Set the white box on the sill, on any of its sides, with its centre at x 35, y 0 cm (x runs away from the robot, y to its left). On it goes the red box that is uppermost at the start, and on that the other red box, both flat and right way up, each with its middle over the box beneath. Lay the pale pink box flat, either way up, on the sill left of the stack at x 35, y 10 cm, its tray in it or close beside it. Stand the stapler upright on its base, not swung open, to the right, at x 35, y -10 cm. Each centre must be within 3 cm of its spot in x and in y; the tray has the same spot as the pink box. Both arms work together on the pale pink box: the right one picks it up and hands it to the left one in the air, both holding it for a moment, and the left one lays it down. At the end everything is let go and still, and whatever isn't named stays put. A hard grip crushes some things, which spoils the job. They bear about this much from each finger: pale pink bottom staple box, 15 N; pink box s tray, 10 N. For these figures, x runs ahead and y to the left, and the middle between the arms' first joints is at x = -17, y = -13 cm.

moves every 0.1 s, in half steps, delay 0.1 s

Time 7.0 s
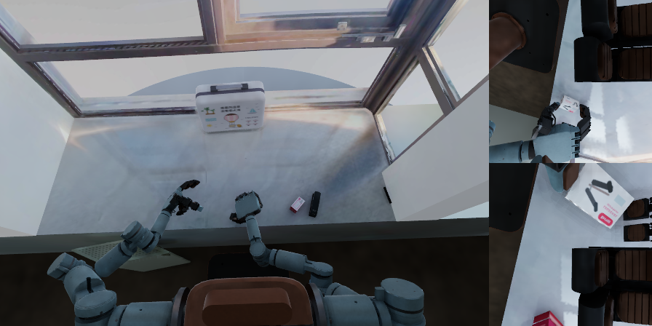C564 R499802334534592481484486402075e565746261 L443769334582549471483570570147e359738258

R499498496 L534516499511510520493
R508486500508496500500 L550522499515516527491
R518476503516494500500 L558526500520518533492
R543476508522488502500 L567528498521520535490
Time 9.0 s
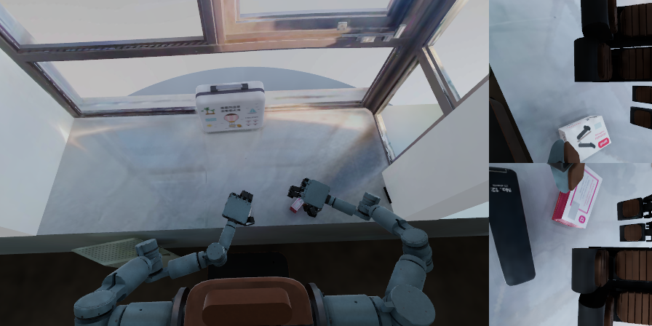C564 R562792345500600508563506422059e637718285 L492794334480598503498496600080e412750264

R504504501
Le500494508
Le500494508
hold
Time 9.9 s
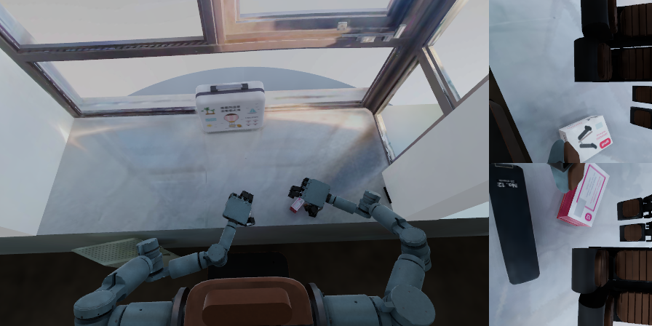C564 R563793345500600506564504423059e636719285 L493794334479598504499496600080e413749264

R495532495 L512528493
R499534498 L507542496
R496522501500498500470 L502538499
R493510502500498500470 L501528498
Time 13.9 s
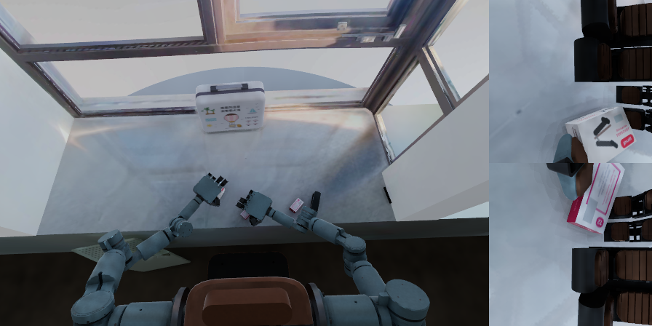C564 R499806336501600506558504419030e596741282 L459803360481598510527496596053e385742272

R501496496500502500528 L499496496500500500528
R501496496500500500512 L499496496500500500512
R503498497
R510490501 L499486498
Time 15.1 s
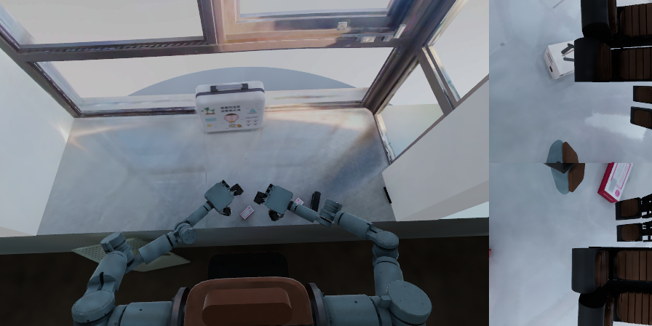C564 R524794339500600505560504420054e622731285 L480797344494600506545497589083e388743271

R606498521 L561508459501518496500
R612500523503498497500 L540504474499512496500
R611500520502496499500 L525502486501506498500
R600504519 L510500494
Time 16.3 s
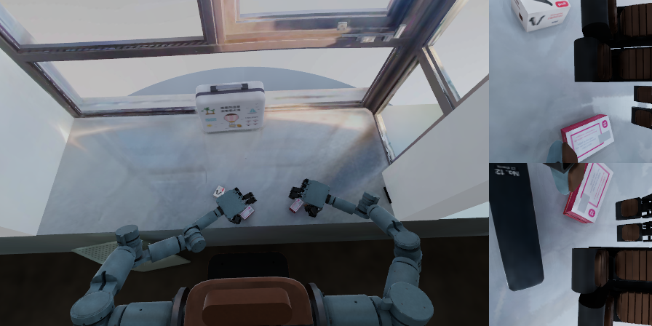C564 R563797345500600506564505424054e633724283 L492799336498600507555495583084e394741276

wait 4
R493512496 L508512492500504500500
R486522492500502500500 L517522484500506500500
R490528493 L511530489
R495532496 L505534495
R496522501500500500474 L504524499500500500476
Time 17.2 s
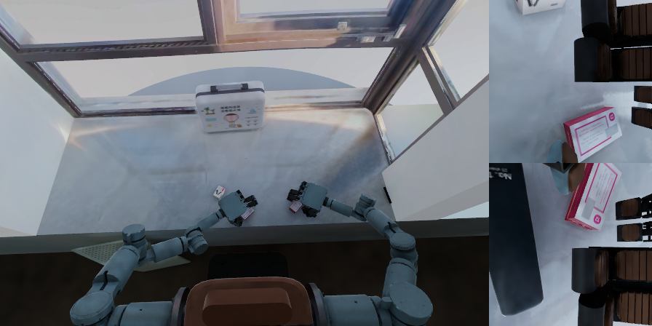C564 R562802344500600506564505423054e631727283 L494804335499600507557495582084e398741276

R495510503500500500474 L505512504500500500476
R495504503 L503506503
R497504503 L503504503
R499486502 L502486501
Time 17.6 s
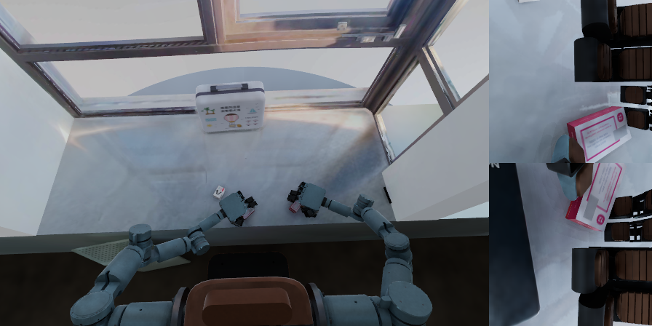C564 R561804345500600507564505423031e629729283 L495806335499600506557495582061e401741276

R500468500 L500470500
R502460501 L498462501
R500460500 L498462501
R501478502 L500478500
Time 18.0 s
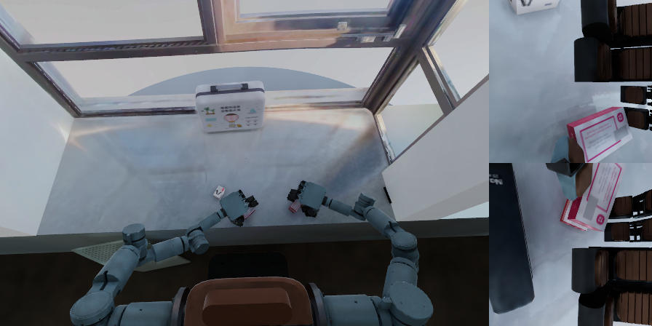C564 R560798344500600506564504423031e632725283 L496800334499600507557495582062e398740276

R501494502 L500494500
hold
hold
hold
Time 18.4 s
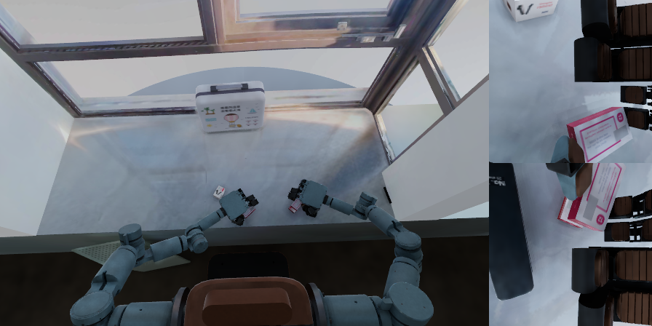C564 R560796345500600506564505423031e634724283 L496798335499600507557495582062e396740276

R492500498 L490498506
R484502498 L482496514500496500500
R460504495500502500500 L458494530501488502500
R438504491 L439492541500484500500
R413506484498502499500 L419490552499478498500
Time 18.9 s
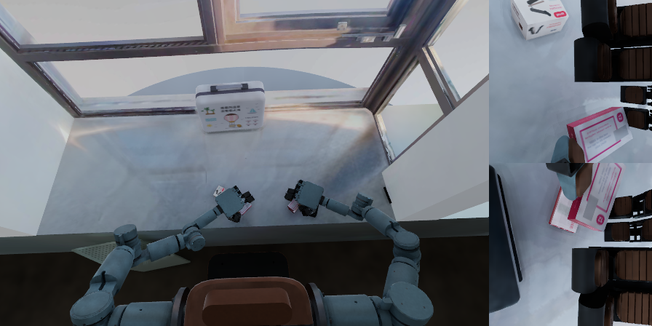C564 R555797344501600507563505423031e632725284 L489797339498600507553495585062e392740276

R397508484498504499500 L408488562500476500500
R389506480 L406488563498474499500
R389508480499502502500 L405488565500472500500
R391508482499504502500 L422498551498478499500
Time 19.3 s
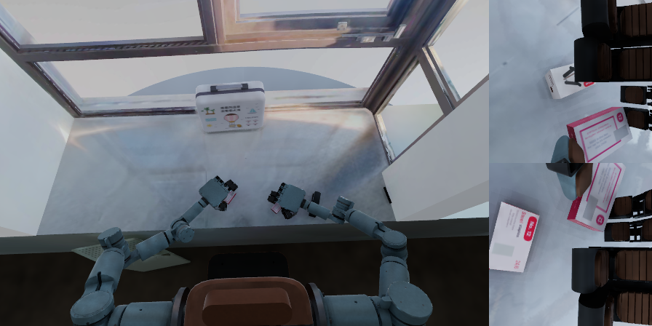C564 R531799341502600507561504421031e622731285 L468794354497600507533495594062e383740274

R389508480 L437508541498486499500
R391508480499504502500 L464518523502494501500
R391510482 L487526509
R413516484 L498516501
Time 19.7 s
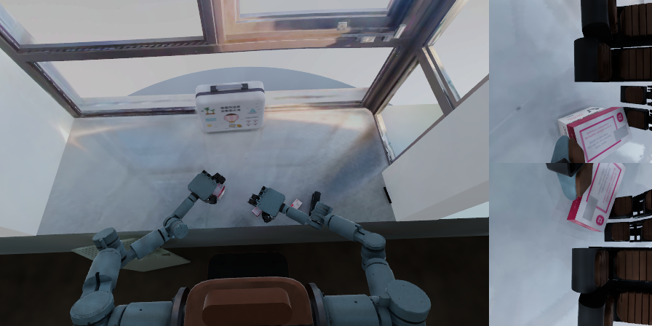C564 R511801338502600507559505419031e610737284 L458797359497600506527495596062e381739274

R431520487498502501500
R464524494
R487524496
R498514499
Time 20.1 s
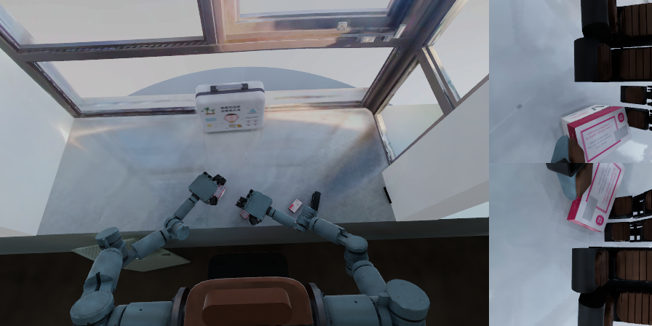C564 R499805336501600506557504418031e597741283 L459799359496600506528495596062e382739274

R499504498
hold
hold
hold
R501498498500500500528 L499498498500500500527
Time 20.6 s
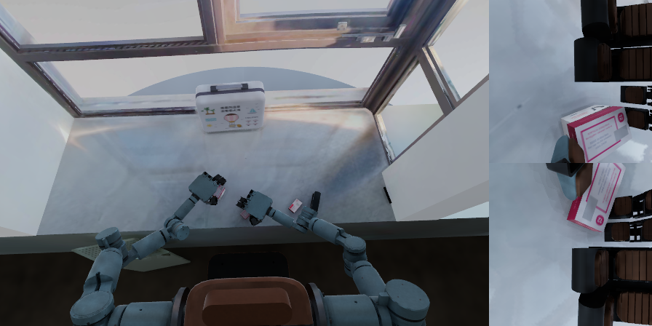C564 R499807336501600506557504418031e596741282 L459799359496600506528495596062e382739274

R503496497500500500528 L499496496498500499527
R503496497500500500511 L499496496498500499512
hold
R501484498504500501500 L505492495
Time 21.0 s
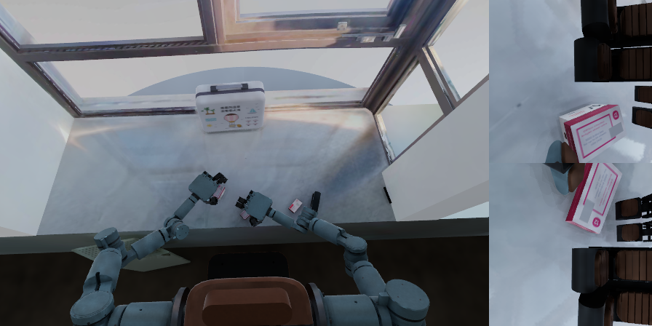C564 R499806335501600506558504419054e598741282 L459797359497600506528495596085e381739273

R500468500505500504500 L513482491500502500500
R527460499505508505506 L536486477501508498500
R556458501507514504506 L553494465501512498500
R588472497506528502517 L570504451500520500500
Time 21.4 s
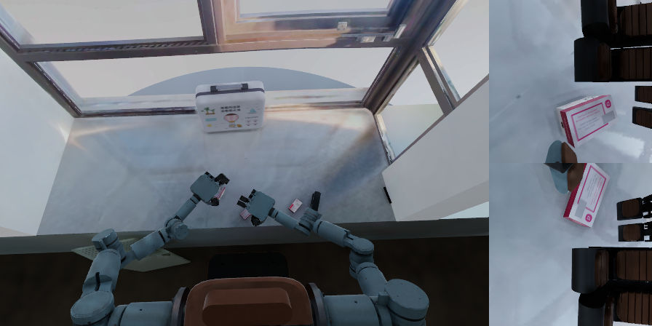C564 R503799336499599511555510417058e604743279 L463795356496600507531495595085e381740273

R606482498507540498515 L581508446498526499500
R612490492504542501519 L583512446499526502500
R612490494504540501514 L581510448502524501500
R612492494501538498518 L571510453502520501500
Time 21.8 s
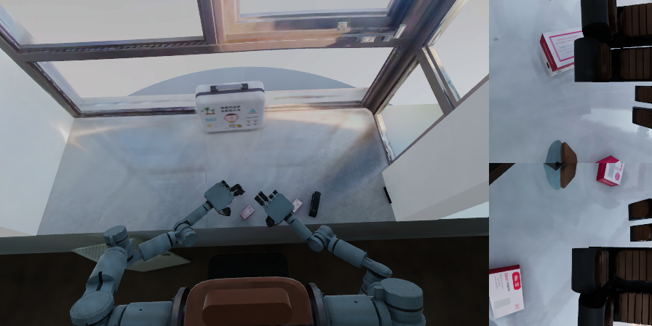C564 R525795336505598518530515406082e618752259 L481797344498600506547496588085e387740275

R610490493501538498514 L558510462502516501500
R609492495499538496519 L539506473500510500500
R611492496495538495514 L523504486501506502500
R609492495492538498518 L512500493
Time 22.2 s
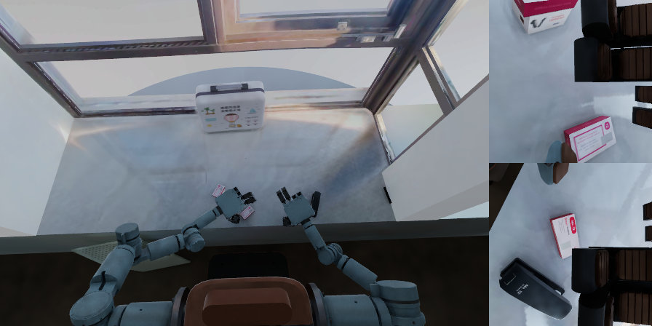C564 R550793336515598516502516401107e622756239 L491799337499600506556495583086e393739277

R609494495492540498513 L503500497
R607492496492538498518 L500500500
R604492498490536499513e491500464
R587494499489532501514e493500479
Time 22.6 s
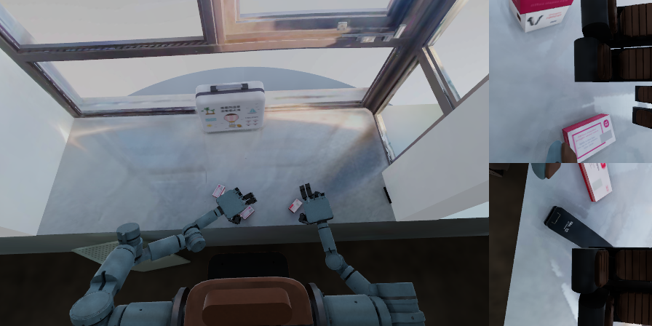C564 R575791336522597505474511404130e619757226 L492799336498600507557495582086e394739277

R567496498491524504509
R540496499493514502506
R521498500495508503500
R508498502
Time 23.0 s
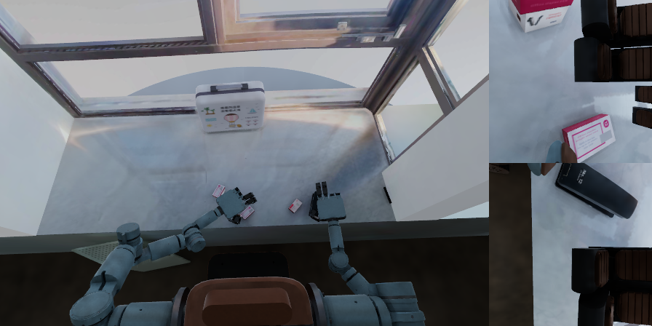C564 R587791335521598495459504409141e618757223 L492799336498600507557495582086e394739277

R502496501
hold
hold
hold
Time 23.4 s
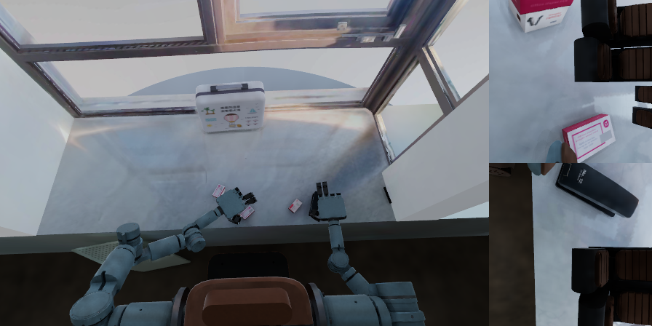C564 R587791335520598494458503409142e617757223 L492799336498600507557495582086e395739277

hold
R497514503500498500500 L508510492500502500500
R494528507500496500500 L519520484500504500500
R498540506 L513528489
R501548502 L505534495
R502544501 L504524501500502500474
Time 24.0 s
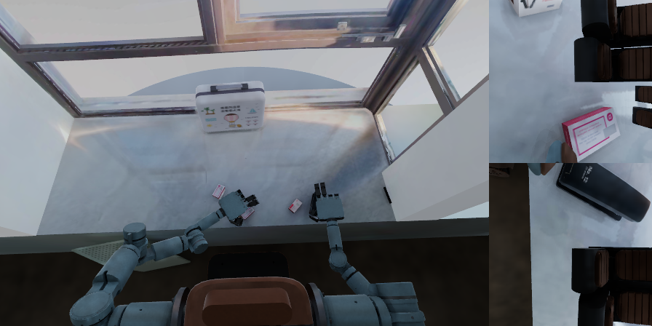C564 R587799336519598495459503409142e618757225 L494804335498600507558495581086e399740277

R502536501 L508512502500502500474
R503520503499498498465 L503508503
R504508507499498498465 L501504502
R502504507 L502486501
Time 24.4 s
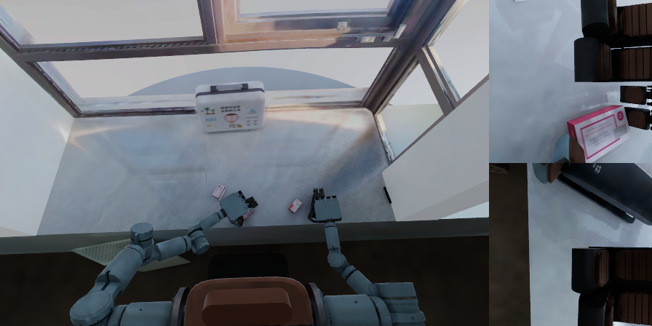C564 R587804337520598494460503408116e619757227 L495806335499600506558496581062e401740278

R501502504 L502468501
L499462502
L498462501
R500488500 L498478499
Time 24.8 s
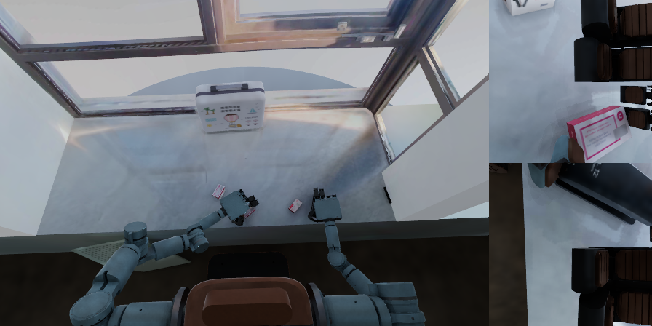C564 R587804337520598494460503408115e619757227 L496800335498600507559495581062e398739278

R500474500 L500494500
R499468502
R499468502
R498482499
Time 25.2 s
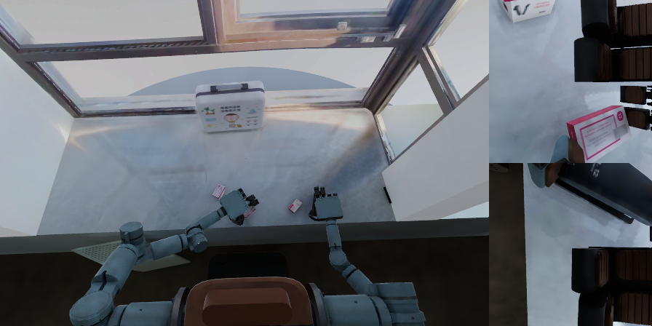C564 R587798338521598494460503408115e619757226 L496798335499600507559495581062e397739278

hold
hold
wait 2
R491490504 L490498506500496500500
R480480505502498501500 L482496514
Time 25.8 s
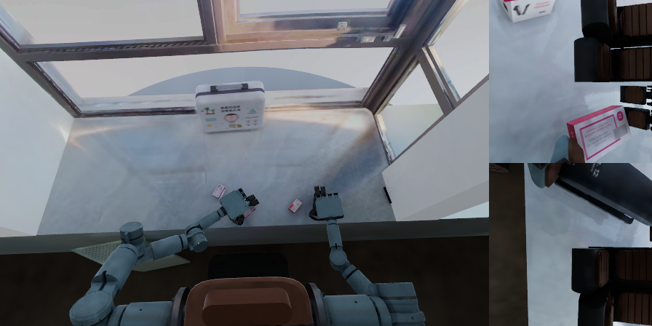C564 R587797337521598494461503408115e618758226 L495798336499600507558495581062e395739278

R447482510501490502500 L459490528498488499500
R421490515500482500500 L437486541500482500500
R401496520500478500500 L420480550499478498500
R392502524500474500500 L409478558500476500500
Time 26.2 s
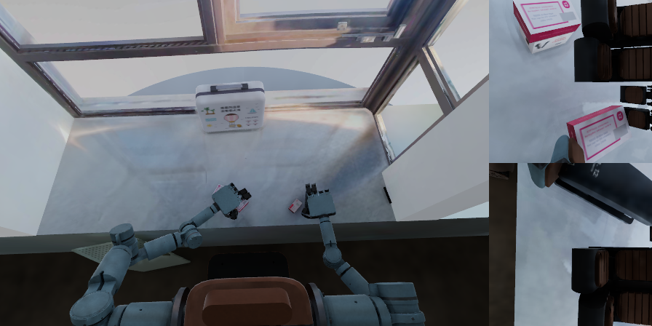C564 R575795340521598496469503405115e614759230 L485795342498600507550495587062e389739276

R387502525500474500500 L404476561500472500500
R389502525502476501500 L404478561499472498500
R387502525501476502500e472498565 L422490551497478497500
R391502526500474500500 L434500542500484500500
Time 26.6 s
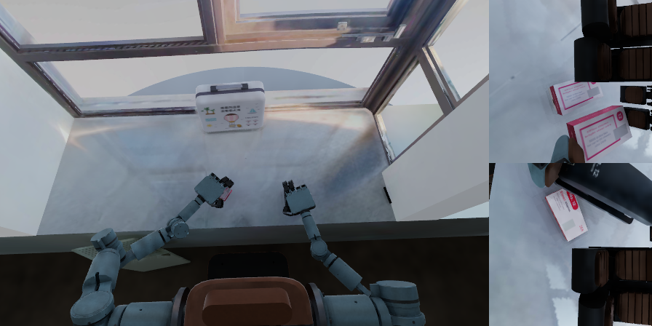C564 R551796345521598500487503401115e606760241 L466791355497600506532496594062e380739273

R391502526501474498500 L464512523500492500500
R389502525502476499500 L490524508
R389500525502474499500 L498518501
R391500526501474498500 L500506500
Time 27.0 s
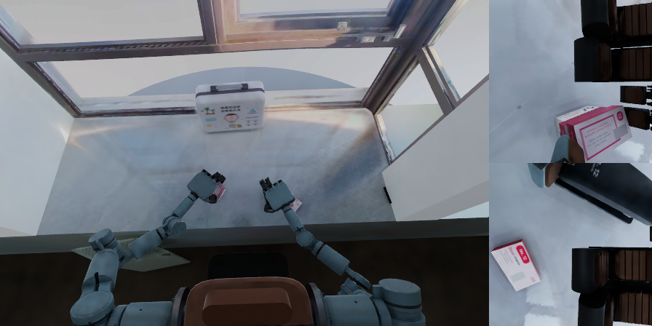C564 R527797350520598504506503400116e598757256 L459794359496600506527496596062e379739273

R393502526501474498500
R395502527502470499500
R425512523505480497500
R453520520506492493500
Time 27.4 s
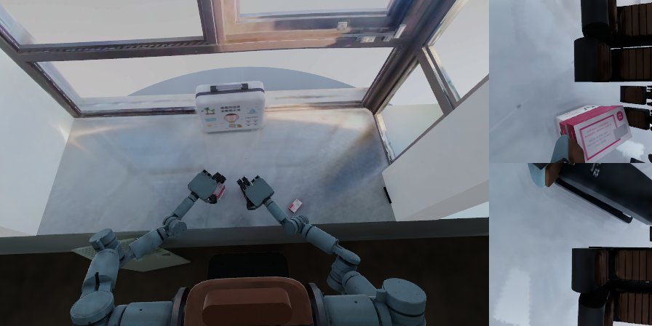C564 R504799354517598506526502403116e589748273 L459794359496600506527495596062e380739273

R473524507
R493520504
R499514502
R501504502
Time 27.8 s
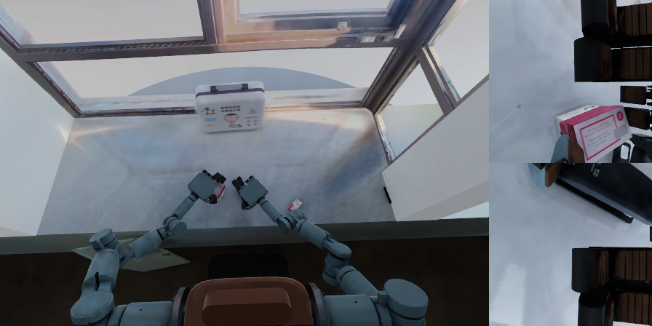C564 R499804356519598508528503404116e582743278 L459794359496600506527495596062e380739273

hold
hold
hold
R501498498500500500537 L499496498500500500528
